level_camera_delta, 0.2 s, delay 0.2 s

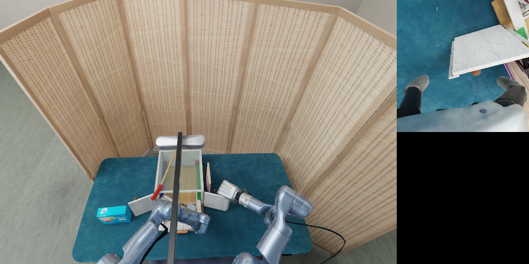R 159 1036 501, 9 97 24, -87 -4 49, 94, tips 8 76 137, 1 157 143, -13 85 74, -31 81 76, -47 82 64. L -160 1126 484, 1 97 24, -83 -13 54, 66, tips -13 80 128, 0 136 149, 13 71 73, 29 75 69, 47 77 66. Camera 1283, 1 73 69, 100 -1 0

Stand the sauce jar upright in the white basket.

R500500500500500500506t500501500i500499500 L500515501500500500456t500500500i500500500l500500500
